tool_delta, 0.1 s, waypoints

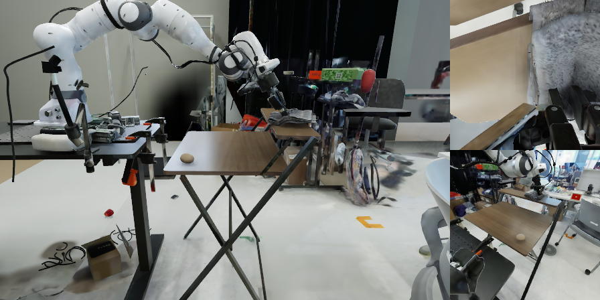R 232 185 1107, 49 85 -20, 37 0 93, 15. Camera 357, 0 28 96, 100 0 0

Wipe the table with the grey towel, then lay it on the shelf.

R511488496501503503486
